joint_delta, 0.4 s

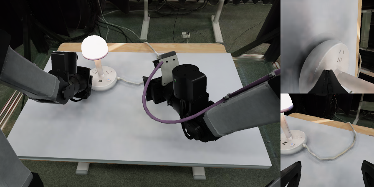R joints 34 95 29 49 9 2, 368 -29 134, 87 41 -27, 43 -90 0, 76. L joints -4 104 39 27 0 -85, 430 218 48, 78 -6 -62, 61 -14 78, 0. Camera -65 -13 565, 64 6 -77, 5 -100 -3

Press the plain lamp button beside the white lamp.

R500500500500500500501 L500493502507506501500
